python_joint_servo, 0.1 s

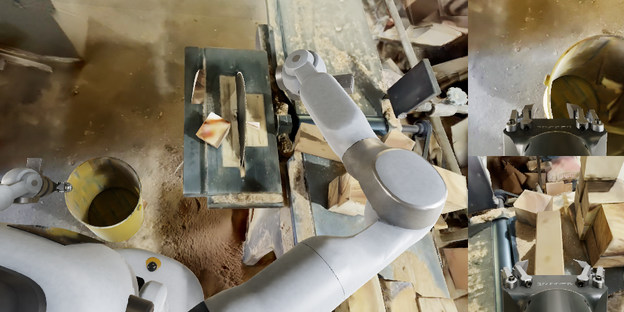R joints -153 -53 95 71 155 33 87, 599 -456 131, 10 -64 -77, -100 -8 -5, 78. L joints 84 -52 -8 -72 -70 26 -24, 272 403 -338, 25 8 -96, 34 -94 1, 56. Camera 76 -183 884, 42 0 -91, 29 -95 13
right.servo_j([-2.669, -0.921, 1.667, 1.236, 2.704, 0.575, 1.519])
right.gripper.move(0.078)
left.servo_j([1.457, -0.909, -0.145, -1.262, -1.224, 0.461, -0.413])
left.gripper.move(0.056)

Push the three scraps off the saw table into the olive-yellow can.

right.servo_j([-2.708, -0.930, 1.668, 1.201, 2.708, 0.574, 1.482])
right.gripper.move(0.077)
left.servo_j([1.380, -0.952, -0.102, -1.116, -1.181, 0.435, -0.345])
